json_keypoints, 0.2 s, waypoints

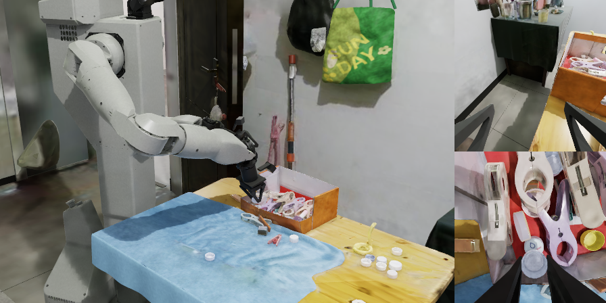R 546 -11 58, 17 22 -96, 80 -60 0, 30. L 450 248 155, 95 2 -32, 1 -100 -1, 89. Camera 1060 -1711 889, -32 88 -34, 94 35 0
{"right": {"points": [525.1, -37.6, 173.5, 526.2, 4.3, 58.3, 565.9, -25.7, 58.5]}, "left": {"points": [336.1, 245.7, 193.8, 450.4, 192.9, 154.2, 448.9, 302.4, 155.4]}}

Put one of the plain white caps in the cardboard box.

{"right": {"points": [526.4, -36.6, 167.9, 533.5, 2.4, 53.1, 563.0, -19.9, 53.3]}, "left": {"points": [336.2, 243.7, 194.8, 450.5, 191.0, 155.2, 449.0, 300.4, 156.4]}}
